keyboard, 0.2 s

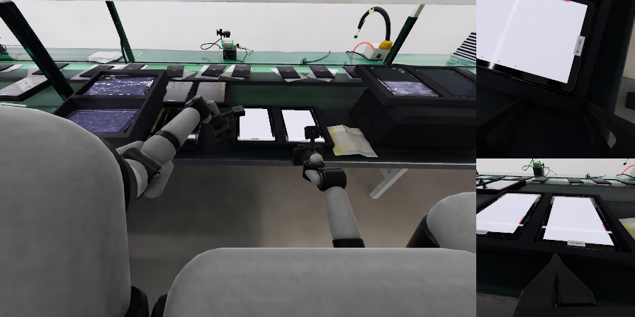R 242 484 525, -8 37 92, 100 -1 9, 0. L -27 485 586, 48 86 16, 25 4 -97, 90. Base. Camera 499, 0 72 69, 100 -1 0

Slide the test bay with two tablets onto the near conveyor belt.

R> f1 s2 L> x1
